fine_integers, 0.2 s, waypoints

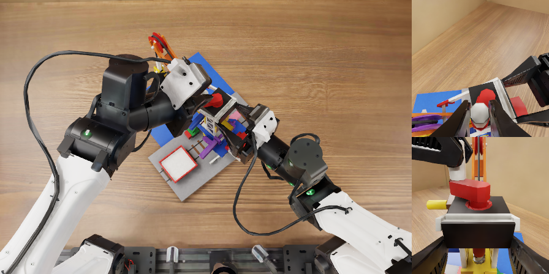R 290 -21 221, 69 73 -6, 73 -69 0, 54. L 308 30 293, 46 -74 -49, -85 -53 1, 15. Camera 29 21 890, 31 1 -95, -1 -100 -1
29024,-2124,22110,-18032,-7802,-16948,5416,30750,3005,29269,20626,-11331,12056,1539

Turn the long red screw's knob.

29089,-2190,22112,-18077,-7681,-16936,4854,29004,1151,29281,20605,-11306,11991,1188
